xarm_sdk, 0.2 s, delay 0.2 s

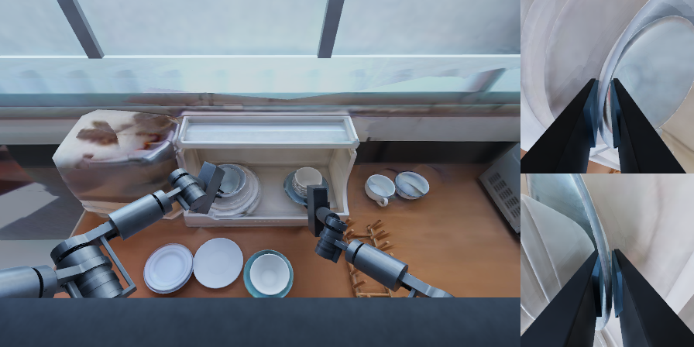R 544 -184 47, 66 5 -75, -74 -6 -67, 7. L 564 145 83, 42 -20 -89, 81 -37 46, 10. Base. Camera 73 1 827, 62 -1 -79, 0 -100 1
right.set_servo_cartesian([544.4, -183.6, 46.9, -138.2, -0.2, -85.5])
right.set_gripper_position(70)
left.set_servo_cartesian([564.1, 145.5, 82.7, 152.3, 0.2, 65.3])
left.set_gripper_position(99)
base.move(0.0, 0.0, 0.0)

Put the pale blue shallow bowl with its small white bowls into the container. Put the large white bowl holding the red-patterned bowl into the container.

right.set_servo_cartesian([543.3, -185.6, 44.7, -138.5, -0.4, -85.7])
right.set_gripper_position(226)
left.set_servo_cartesian([564.0, 145.7, 82.6, 152.4, 0.2, 65.3])
left.set_gripper_position(206)
